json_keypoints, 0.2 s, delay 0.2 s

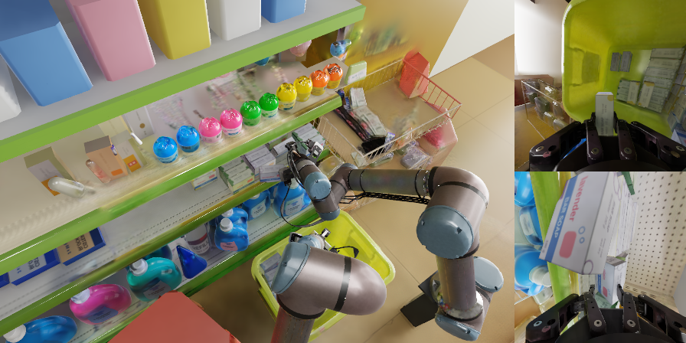R 719 -88 593, 83 -30 -47, 50 2 87, 47. L 426 -43 340, 22 -49 -84, -10 85 -52, 35. Camera 111 465 1584, 49 -32 -81, -54 -84 0
{"right": {"points": [620.0, -51.4, 649.5, 702.9, -88.6, 564.3, 736.1, -87.0, 621.9]}, "left": {"points": [399.9, 15.8, 440.8, 423.2, -20.2, 325.4, 428.6, -66.7, 354.0]}}

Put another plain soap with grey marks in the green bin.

{"right": {"points": [618.9, -50.7, 659.4, 701.3, -87.7, 573.8, 734.8, -86.1, 631.0]}, "left": {"points": [395.0, -67.5, 284.8, 407.8, -69.5, 165.1, 407.6, -89.5, 167.1]}}
